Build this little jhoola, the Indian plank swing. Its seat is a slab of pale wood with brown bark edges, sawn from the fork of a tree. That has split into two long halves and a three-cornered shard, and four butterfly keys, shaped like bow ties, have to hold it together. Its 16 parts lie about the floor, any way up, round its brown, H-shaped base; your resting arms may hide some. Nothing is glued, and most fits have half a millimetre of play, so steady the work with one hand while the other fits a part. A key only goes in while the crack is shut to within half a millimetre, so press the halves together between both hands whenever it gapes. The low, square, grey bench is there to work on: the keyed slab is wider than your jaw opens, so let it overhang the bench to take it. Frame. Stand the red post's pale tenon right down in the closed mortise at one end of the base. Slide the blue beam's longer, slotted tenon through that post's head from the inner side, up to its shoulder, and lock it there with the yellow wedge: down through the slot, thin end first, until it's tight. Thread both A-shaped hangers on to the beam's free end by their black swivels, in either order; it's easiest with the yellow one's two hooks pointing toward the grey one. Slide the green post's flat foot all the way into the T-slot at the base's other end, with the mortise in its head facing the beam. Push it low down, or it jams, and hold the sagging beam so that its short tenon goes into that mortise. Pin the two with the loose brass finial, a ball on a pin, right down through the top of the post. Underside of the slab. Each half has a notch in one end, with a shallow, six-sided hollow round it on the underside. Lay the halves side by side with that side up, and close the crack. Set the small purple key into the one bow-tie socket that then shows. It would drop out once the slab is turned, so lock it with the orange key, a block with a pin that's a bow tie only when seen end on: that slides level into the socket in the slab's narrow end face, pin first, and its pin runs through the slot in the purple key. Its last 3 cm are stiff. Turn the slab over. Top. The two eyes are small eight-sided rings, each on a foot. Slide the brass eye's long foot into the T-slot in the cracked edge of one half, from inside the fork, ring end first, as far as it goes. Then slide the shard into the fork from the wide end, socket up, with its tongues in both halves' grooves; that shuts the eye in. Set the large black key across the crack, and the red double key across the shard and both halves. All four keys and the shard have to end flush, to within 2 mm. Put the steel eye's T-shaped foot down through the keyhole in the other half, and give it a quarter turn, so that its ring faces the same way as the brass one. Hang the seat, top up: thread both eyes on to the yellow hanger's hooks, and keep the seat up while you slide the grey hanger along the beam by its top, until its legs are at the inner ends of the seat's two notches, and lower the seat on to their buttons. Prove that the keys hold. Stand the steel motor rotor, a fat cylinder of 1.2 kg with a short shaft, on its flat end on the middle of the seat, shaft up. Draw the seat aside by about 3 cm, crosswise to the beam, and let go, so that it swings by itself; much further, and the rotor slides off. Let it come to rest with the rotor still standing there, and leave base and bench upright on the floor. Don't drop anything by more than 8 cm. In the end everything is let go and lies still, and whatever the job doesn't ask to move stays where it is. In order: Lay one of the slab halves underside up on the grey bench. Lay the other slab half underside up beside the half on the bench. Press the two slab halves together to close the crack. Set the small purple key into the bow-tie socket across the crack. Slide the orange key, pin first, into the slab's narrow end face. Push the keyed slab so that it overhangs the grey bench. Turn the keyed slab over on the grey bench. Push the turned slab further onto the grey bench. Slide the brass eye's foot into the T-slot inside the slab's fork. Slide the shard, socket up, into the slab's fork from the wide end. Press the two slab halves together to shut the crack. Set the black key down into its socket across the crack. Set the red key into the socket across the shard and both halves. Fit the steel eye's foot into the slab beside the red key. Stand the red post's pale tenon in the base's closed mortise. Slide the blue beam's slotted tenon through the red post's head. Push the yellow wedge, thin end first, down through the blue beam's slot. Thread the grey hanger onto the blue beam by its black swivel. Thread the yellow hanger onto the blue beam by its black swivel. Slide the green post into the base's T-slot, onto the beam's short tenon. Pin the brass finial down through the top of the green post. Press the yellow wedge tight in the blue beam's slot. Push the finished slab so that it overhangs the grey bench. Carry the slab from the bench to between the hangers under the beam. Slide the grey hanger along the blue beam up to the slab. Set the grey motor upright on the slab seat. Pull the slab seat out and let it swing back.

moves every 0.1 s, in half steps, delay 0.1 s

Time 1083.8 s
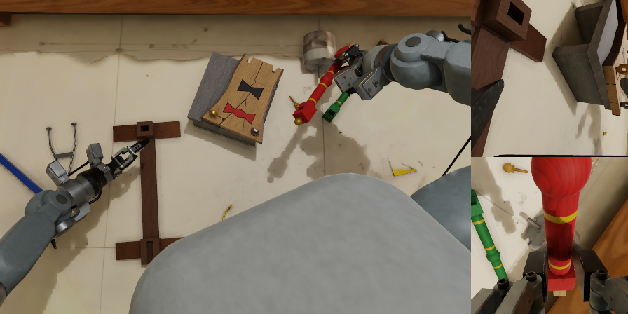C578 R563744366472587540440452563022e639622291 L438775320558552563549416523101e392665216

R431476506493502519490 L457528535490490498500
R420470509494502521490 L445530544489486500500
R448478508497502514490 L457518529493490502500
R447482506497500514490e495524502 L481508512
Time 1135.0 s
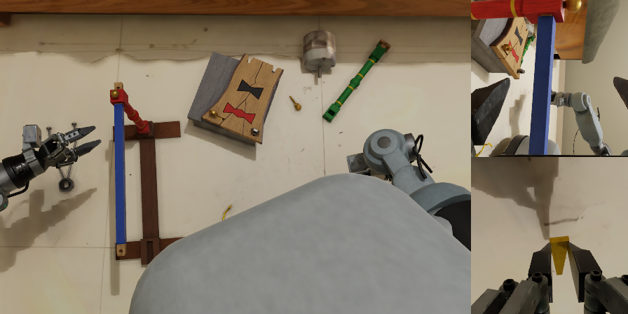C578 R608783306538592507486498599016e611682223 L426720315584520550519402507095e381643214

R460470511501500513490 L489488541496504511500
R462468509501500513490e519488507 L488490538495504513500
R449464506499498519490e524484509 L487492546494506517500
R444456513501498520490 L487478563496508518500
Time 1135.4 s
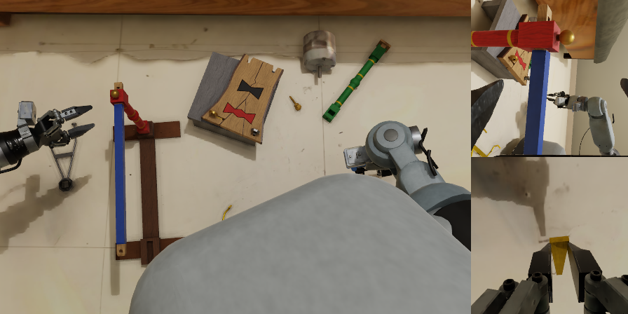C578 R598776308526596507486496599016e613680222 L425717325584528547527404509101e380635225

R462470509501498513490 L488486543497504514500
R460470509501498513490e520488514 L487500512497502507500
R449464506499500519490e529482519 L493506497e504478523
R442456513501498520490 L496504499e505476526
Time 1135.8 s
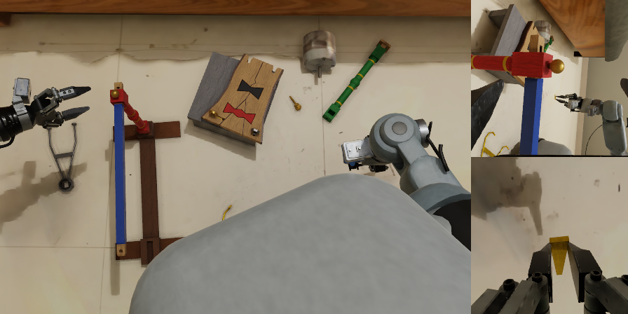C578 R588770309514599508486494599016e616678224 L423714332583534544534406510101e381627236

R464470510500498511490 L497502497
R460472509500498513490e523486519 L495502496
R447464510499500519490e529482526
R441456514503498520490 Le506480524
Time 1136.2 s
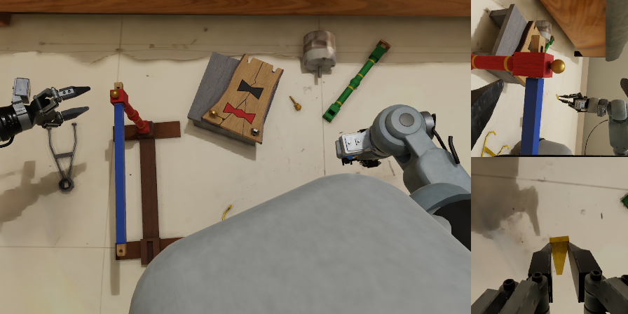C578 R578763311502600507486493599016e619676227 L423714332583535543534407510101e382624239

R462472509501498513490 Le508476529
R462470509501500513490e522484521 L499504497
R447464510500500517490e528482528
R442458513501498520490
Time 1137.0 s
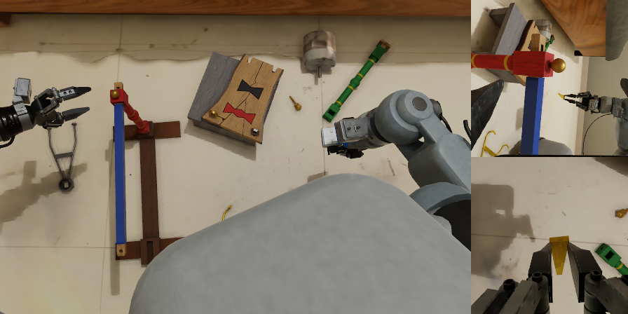C578 R558750313477597507487490599016e625673233 L423714332583535543534407510101e384620244

R462472511501500513490
R459470512503500514490e510494519
R445464509502500518490e512492524 Le509484522
R443458511501498520490 Le511484523
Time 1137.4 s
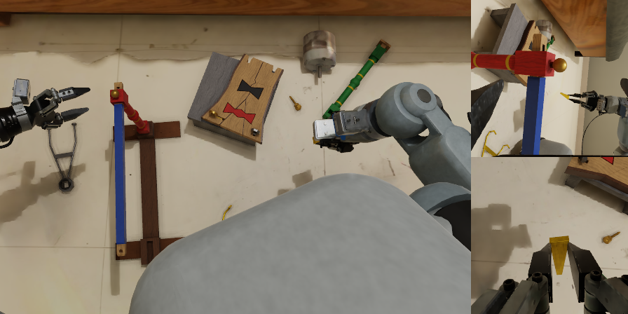C578 R548743315466594508488487599016e626672237 L423714332583535544534406510101e384620245

R459472508500498513490 L501504496
R456474514500500513490e504502529
R442468513498500516490e504502536
R439464516501498515490
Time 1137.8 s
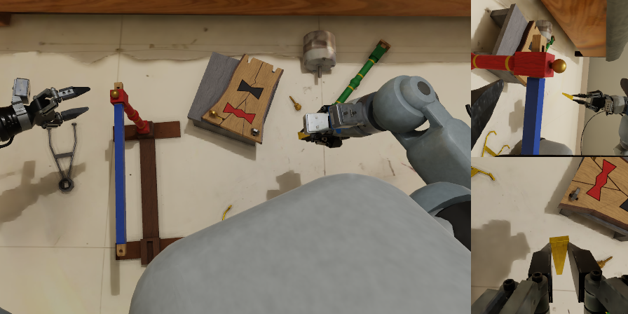C578 R538737317455589507489487599016e627673241 L423715332583535543534407510101e385619247

R459476512500498511490 Le509490516
R455478513498500510490 Le508488518
R441476514496500511490e490514543
R428470516497500514490e487516553
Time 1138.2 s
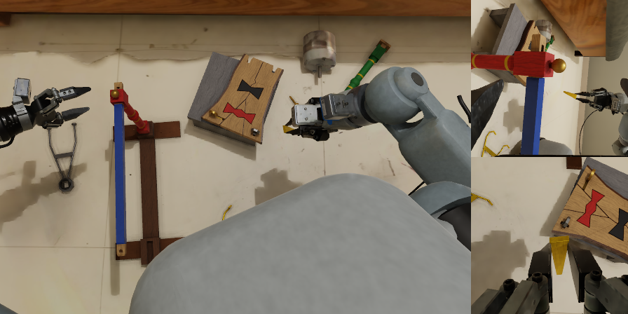C578 R528731319448585506490487599016e625676246 L423714332583535543534407510101e386618249

R456480514499500508490
R455482513497500507490
R441478516497500509490
R427472518496500511490
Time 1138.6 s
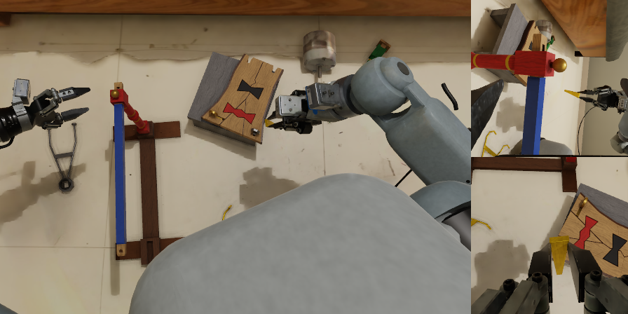C578 R517727322443582504491488599016e622679254 L423715331583535543534407510101e386617249

R451482512497500507490e483512541
R453482512497500507490e485510541 Le507492511
R445480516497500507490 Le506492513
R428474520496500511490
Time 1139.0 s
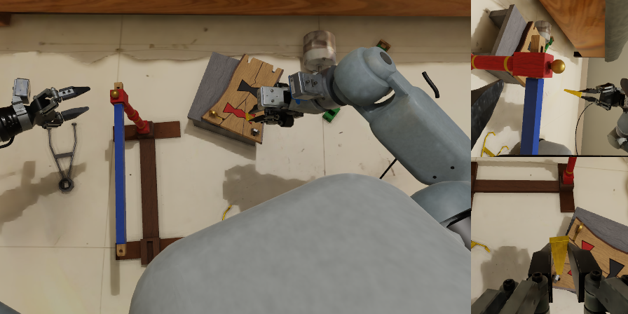C578 R506723324438578502492490599016e617683262 L423714332583535544534406510101e387617250

R450482513497500507490
R452482514497500507490
R441478514495500509490
R429474518494500511490e455518547
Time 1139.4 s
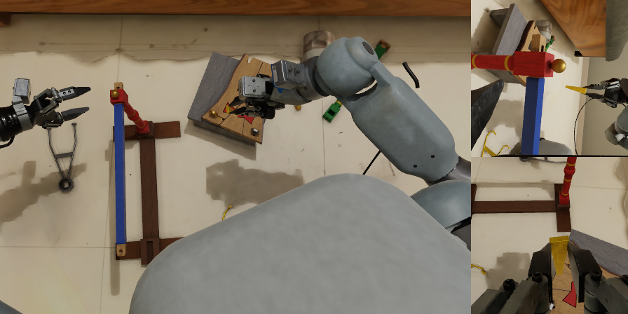C578 R495719327433575501493492599016e610688268 L423715331583535543534407510101e387617251

R453482512497498507490e472508534
R454484515498500506490
R441478516497500509490
R425468517495500513490e409538509
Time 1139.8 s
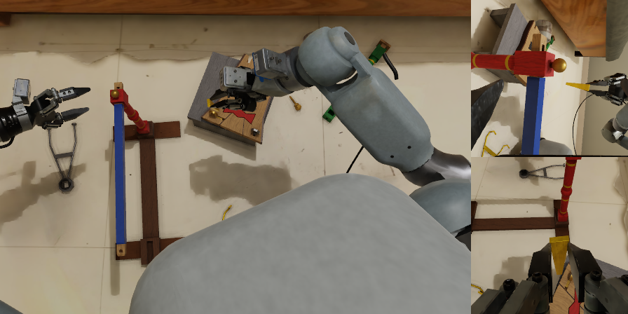C578 R484716329430571499492495600016e600692273 L423715331583535543534407510101e387617251

R455480517497500507490
R450480513497500509490
R442478519497502509490
R430472517494500511490e413520510
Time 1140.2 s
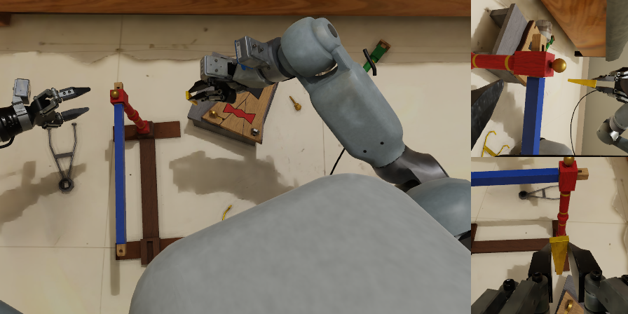C578 R473712332425566497493497600016e586697274 L423715331583535543534407510101e387617251

R452480510495500507490
R455480517497502507490
R442478519497502509490 Le505494508
R430474521497500509490 Le505494508
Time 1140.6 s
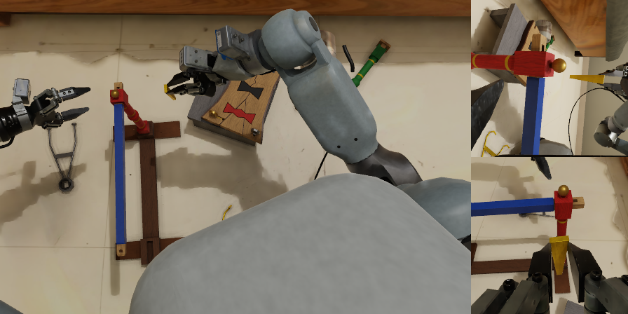C578 R462707334421561495494499600016e574700276 L423714332583535543534407510101e387617251

R453484512498500506490
R452484514497500507490
R441484516495500509490
R432478517495500509490
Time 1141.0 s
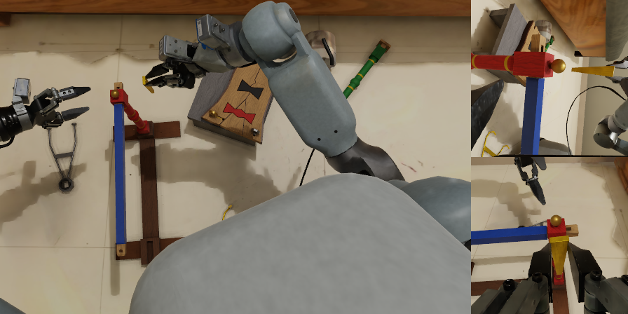C578 R451704337418557494494501600016e564700279 L423714332583535543534407510101e388616252

R452484514497500507490e481490529
R462498511e498490527
R468514512497500501490
R468512505
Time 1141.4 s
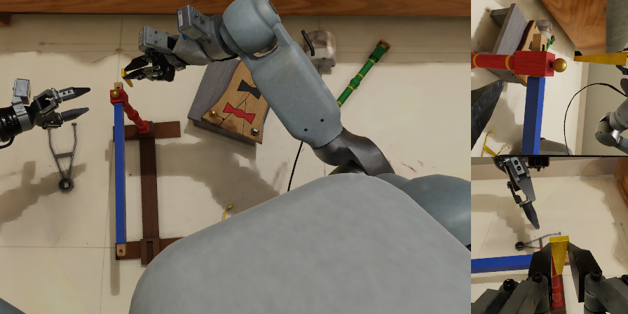C578 R441702340415553493494503600016e559699283 L423715331583535543534407510101e388616252

R473508505e503492520
R476504506499500502490e514490526
R485508507
R486506503499500502490
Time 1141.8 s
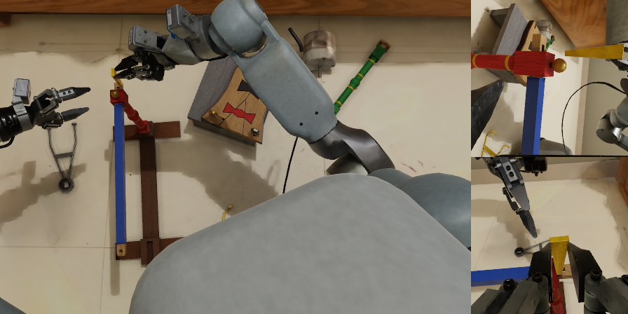C578 R436703341415552493494504600016e559697286 L423715331583535543534407510101e388616252

R485504505
R483502504e506492517
R485502505e511490523
R494504504
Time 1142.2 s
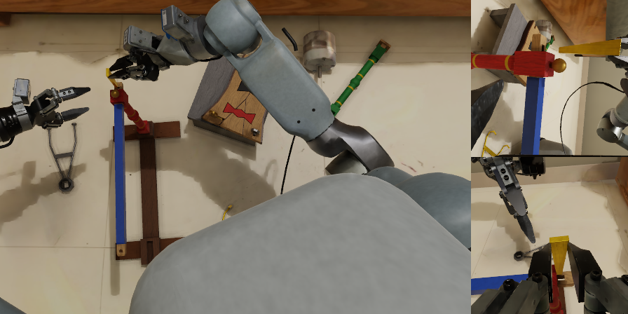C578 R433704342414550493494505600016e559697287 L423715331583535543534407510101e388616252

hold
hold
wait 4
R500506500499500502490
R500512500
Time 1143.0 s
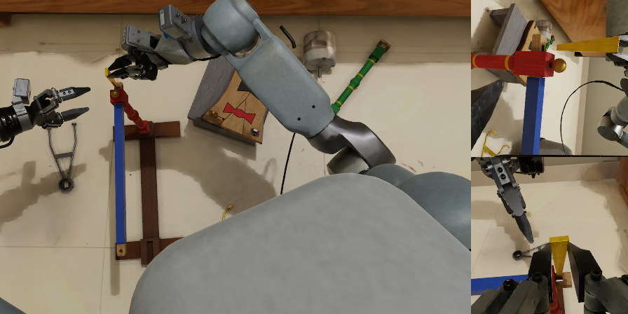C578 R432705342414551493494504600016e559696289 L423715331583535543534407510101e388616252

R500512500
R501512498e517494513
R499514497497498501490e522492517
R503516499
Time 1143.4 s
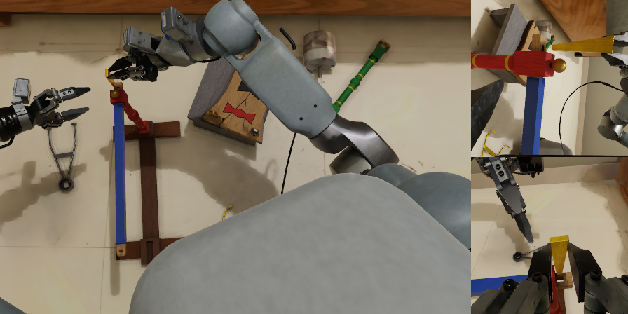C578 R432707342413549492494505600016e561696289 L423715331583535543534407510101e388616252

R500512500
R500510500
R500510500e515494510
R501508498e519492513
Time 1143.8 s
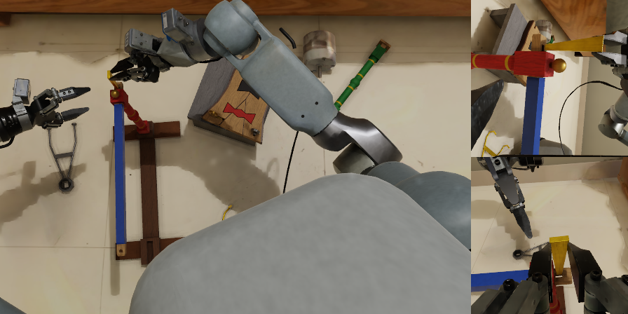C578 R432709342414549491493506600016e562695291 L423715331583535543534407510101e388616252

R502508501
hold
R498502499
R499502497e515494512
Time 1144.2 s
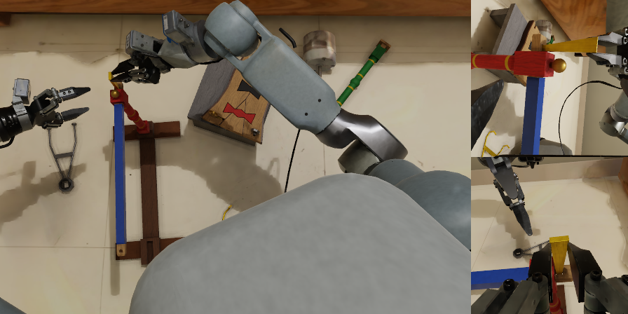C578 R432710342414550491493506600016e565694292 L423714331583535543534407510101e388616252

Re518490515
R501502498
R498500499
R499500502
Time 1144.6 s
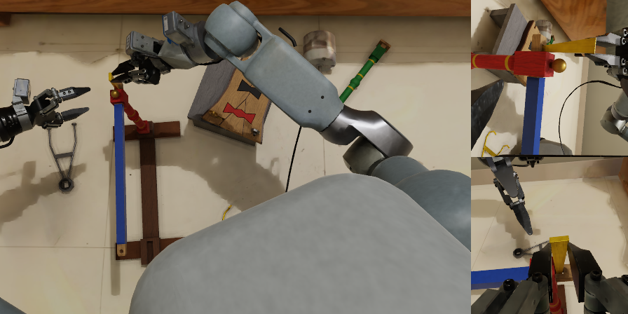C578 R432710342414550491493506600016e567693294 L423714331583535543534407510101e388616252

R501500503
R502500501e517492513
R503500499e518490515
R501502496
R497502497
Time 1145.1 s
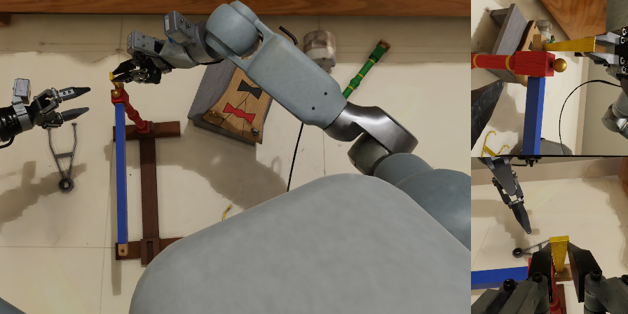C578 R433711342414550491493506600016e569692296 L423714331583535543534407510101e388616252

R496502499
R497506501
R497508501e510492512
R498510499e512490513
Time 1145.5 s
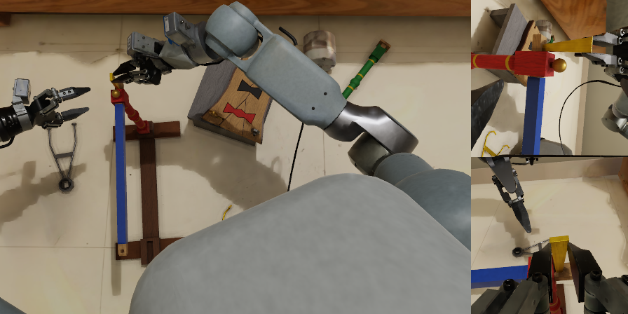C578 R432712342414550491493506600016e569692296 L423714331583535543534407510101e388616252

R500516500
R500510500
R500504500
hold
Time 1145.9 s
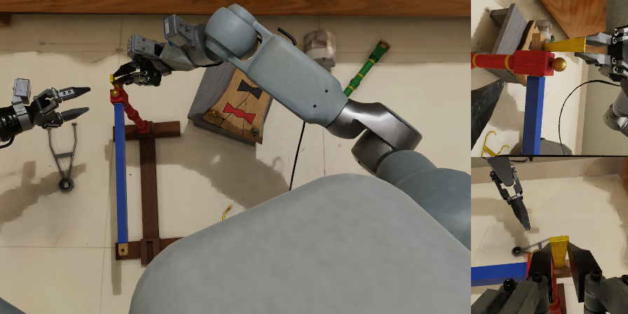C578 R432713342414550491493506600016e570691297 L423714331583535543534407510101e388616252

hold
R501504498
R501506498
R501510498
R501514498
R501516498
